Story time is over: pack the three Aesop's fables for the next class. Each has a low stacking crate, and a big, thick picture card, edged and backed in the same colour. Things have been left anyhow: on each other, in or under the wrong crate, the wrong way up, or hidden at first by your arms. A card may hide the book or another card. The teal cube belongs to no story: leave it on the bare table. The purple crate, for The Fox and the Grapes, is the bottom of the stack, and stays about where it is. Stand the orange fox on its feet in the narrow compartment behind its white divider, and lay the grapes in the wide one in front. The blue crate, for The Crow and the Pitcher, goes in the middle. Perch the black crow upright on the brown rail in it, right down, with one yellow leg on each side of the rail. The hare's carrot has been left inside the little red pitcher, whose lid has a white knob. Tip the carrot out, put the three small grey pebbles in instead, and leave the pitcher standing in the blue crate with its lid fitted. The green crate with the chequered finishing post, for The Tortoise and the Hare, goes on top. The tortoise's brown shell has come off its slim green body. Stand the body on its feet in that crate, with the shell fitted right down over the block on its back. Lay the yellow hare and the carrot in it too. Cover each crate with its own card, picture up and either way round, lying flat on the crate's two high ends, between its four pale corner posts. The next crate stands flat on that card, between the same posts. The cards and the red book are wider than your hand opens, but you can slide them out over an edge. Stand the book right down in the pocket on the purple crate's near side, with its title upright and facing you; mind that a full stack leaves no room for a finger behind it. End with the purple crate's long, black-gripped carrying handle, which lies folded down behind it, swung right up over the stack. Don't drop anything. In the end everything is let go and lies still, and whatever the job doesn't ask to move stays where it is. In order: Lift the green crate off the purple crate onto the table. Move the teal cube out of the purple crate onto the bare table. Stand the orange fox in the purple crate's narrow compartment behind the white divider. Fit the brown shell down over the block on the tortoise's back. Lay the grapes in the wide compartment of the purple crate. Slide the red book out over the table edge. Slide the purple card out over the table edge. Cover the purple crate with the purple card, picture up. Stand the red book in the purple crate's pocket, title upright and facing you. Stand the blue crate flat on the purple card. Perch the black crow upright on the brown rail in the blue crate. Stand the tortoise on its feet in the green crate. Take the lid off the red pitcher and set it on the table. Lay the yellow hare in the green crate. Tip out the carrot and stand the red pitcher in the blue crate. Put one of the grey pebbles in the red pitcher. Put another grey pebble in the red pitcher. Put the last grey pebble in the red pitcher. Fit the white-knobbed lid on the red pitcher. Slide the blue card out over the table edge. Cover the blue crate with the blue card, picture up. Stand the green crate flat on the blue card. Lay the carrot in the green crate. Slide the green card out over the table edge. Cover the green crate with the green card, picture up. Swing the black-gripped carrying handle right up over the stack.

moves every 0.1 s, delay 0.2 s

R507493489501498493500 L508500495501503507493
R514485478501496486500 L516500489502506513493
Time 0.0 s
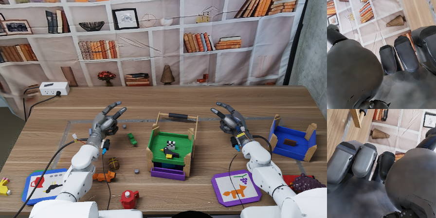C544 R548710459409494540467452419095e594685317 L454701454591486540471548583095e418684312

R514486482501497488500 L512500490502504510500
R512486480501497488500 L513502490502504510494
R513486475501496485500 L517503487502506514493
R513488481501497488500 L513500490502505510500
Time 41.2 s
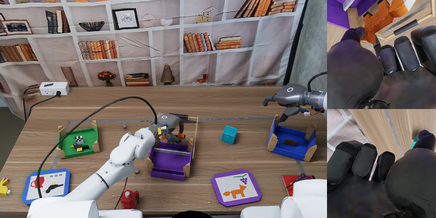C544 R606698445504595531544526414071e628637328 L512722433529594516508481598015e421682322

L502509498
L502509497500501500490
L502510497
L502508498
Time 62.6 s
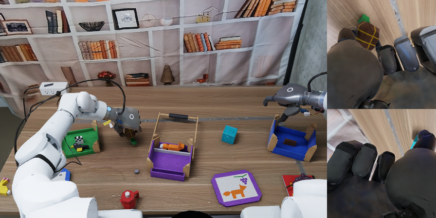C544 R606698445504595531544526414071e628637328 L457733452479587545591501542039e418650355

L500499502
L500499502
L499499502
L499499502
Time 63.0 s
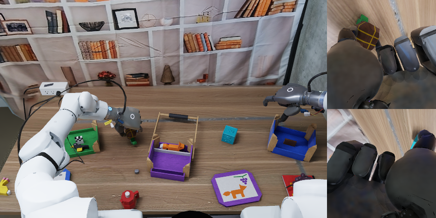C544 R606698445504595531544526414071e628637328 L457733453479587545591501542039e419649356

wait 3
L500501501499499500490
L500502502498500500490
L500505501
L499506501
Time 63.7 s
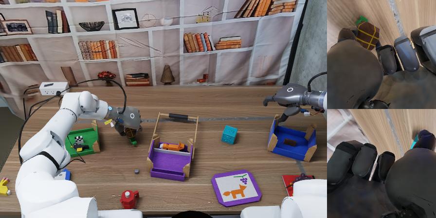C544 R606698445504595531544526414071e628637328 L457734454479587544591501542039e420649357

L499506500
L500506500
L500507500
L500506500
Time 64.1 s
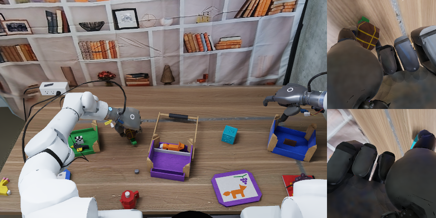C544 R606698445504595531544526414071e628637328 L457736454479587544591501542039e423648358

L500506500
L500506500
L500506500
L499505500
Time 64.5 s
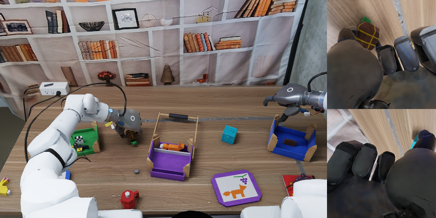C544 R606698445504595531544526414071e628637328 L457738454479587544591501542039e424649359

L500504500
L500504500
L500504500
L500502500
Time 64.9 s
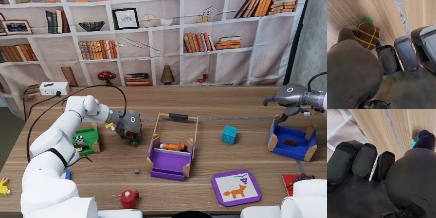C544 R606698445504595531544526414071e628637328 L457740454479587544591501542039e425649359

hold
hold
hold
L499501500500499500515
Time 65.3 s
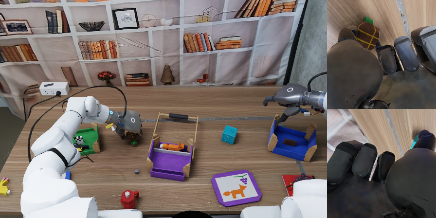C544 R606698445504595531544526414071e628637328 L457740454479587544591501542039e426649359

L499501500500499500515
L500501499500500500513
hold
hold
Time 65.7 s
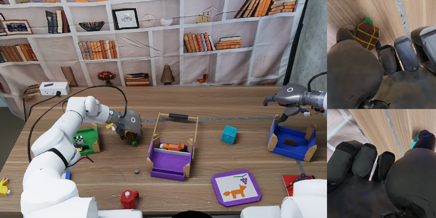C544 R606698445504595531544526414071e628636328 L457740454479587544591501542049e425649359

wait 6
R506506487498503501505 L500495500
R511511475496506502505 L501491501
R516518466495507501500 L502488502
R510516475496504500500 L501491502
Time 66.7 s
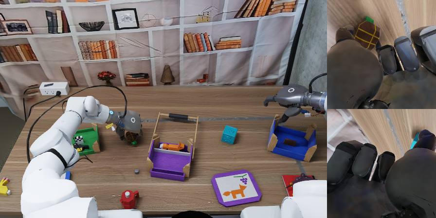C544 R609699440503596528538525411075e630634323 L457739454478588543591502542049e424649358

R509516474495504500506 L497484500501496498500
R510513471496506501506e503500473 L492477498501493497500
R514517465495507500500 L489474496501492497500
R509515472496505501500 L493484496500495498500
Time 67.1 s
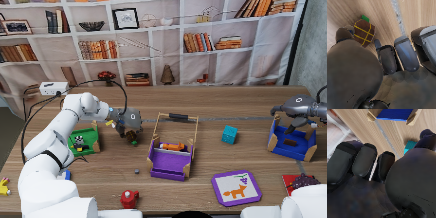C544 R614704431505597524531521407080e632631313 L455731453478588542587499548049e418650355

R511516469495506501505e501503475 L489486493501494497500
R513517467495507502505e500511471 L481483489500491496500
R514518465495507502500 L473482487500490496500
R510512475496505501500 L481489491501493498500
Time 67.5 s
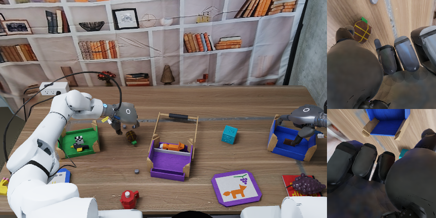C544 R619710419505598517523516404084e633635303 L450724450478589540581494558049e410653347

R508508478497504502506e496525477 L482489490501493498500
R510509474497506502506e494529473 L480485487500491496500
R512512471497508503500 L471482487501489496500
R508505482499505502500 L479490491501493498500
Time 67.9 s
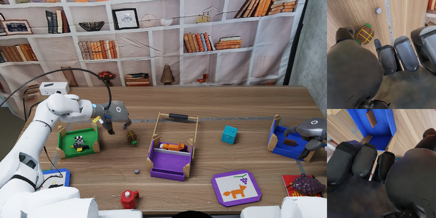C544 R623715409504599511516510402089e633641295 L444718446477590538575491565049e403655339

R509508479497504501500 L480491490500493498500
R511510474496506501500 L479486488500491496500
R514514468496507502500e493511474 L472482488501489496500
R509510478497505501500 L480490491500492498500e485495479
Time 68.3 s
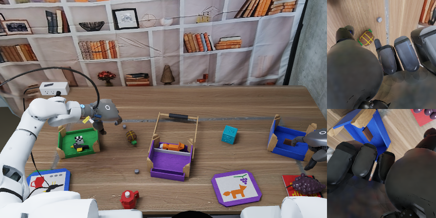C544 R627718401503600507508507401089e631646286 L436712442478590536566487574049e397655330

R509509479497505501505 L480491490500492498500e485493479
R510509475497506502505 L477487487500491497500
R514514468496507502500 L472484486501489497500
R509510478497505501500 L480491490500493498500
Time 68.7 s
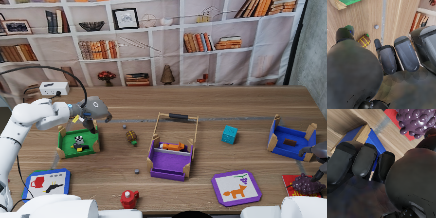C544 R632723391501600502500502400093e629648278 L428706438478591534555483581049e391653321

R504503492 L480491488500493498500
L477486487500490496500
L472483487500489497500
L481492489500493499500
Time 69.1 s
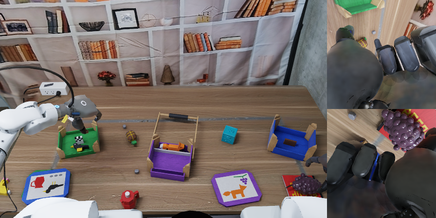C544 R635726385500600499495499400093e628649273 L418698433479592532542479588049e386650311

L485494491500494499500
L487494492500494498500e499505487
L486493493500495498500e501507489
L491494494500496497500
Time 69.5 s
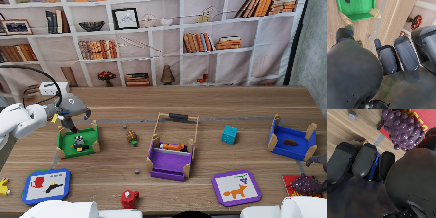C544 R635725385500600499495499400093e628649273 L412695430478593530534479592049e384648304

L492494496500496498500
L493496497500497499500
L494497497500497499500
L494497497
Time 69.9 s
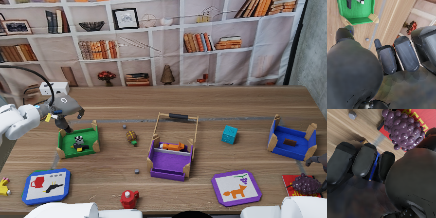C544 R635725385500600499495499400093e628649273 L409692428478593529529478593049e384649301

L494496497500498499500e502507495
L495496497500497499500e503508496
L498497499
hold
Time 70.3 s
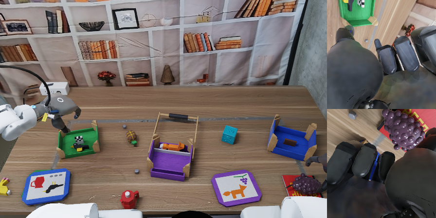C544 R635725385500600499495499400093e628649274 L407691426478593528526478594049e384650299

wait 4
R500503500
R500506499
R500508499
R501509500
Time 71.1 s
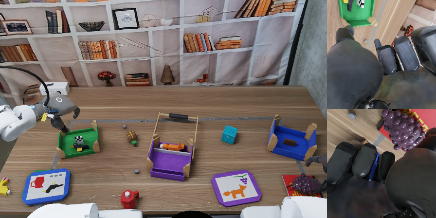C544 R634726385500600499496499400093e628649274 L407691426478593528525477594049e385651299

R501509500
R501507500
R500506500
R500507500
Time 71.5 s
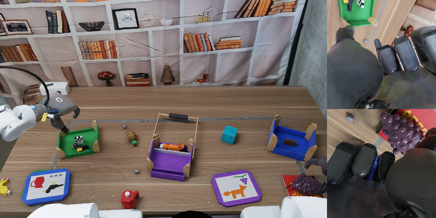C544 R635729385500600499495499400093e628650274 L407691426478593528525477594049e385651299

R500508500
R500509500
R500508500
R500507500
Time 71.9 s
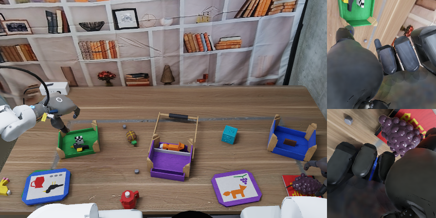C544 R635732385500600499495499400093e628651275 L407691426478593528525477594049e385651299

R500507501
R500507501
R501508500
R501508500
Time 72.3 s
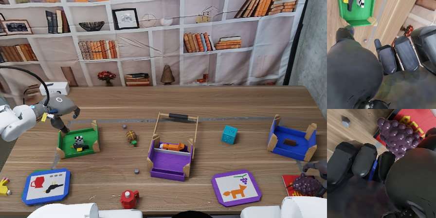C544 R635735385500600499495499400093e627652276 L407691426478593528525477594049e385651299

R500508500
R499507501
R500504501500500500460
R500501501500500500460
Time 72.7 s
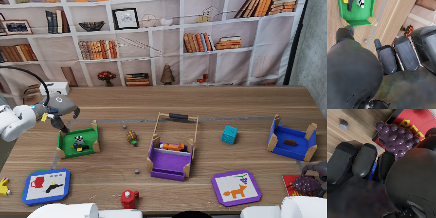C544 R635738385500600499495499400081e627652277 L407691426478593528525477594049e385651299

R501500500500500500470
R501501499500501500483
R501501500500501500483
R500501500500500500483
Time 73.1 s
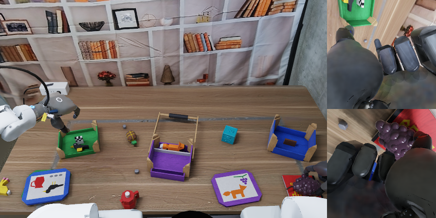C544 R635738385500600499495499400059e627653277 L407691426478593528525477594049e385651299

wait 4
R500485499
R500470499
R485461507501497500490
R471463511501495500490
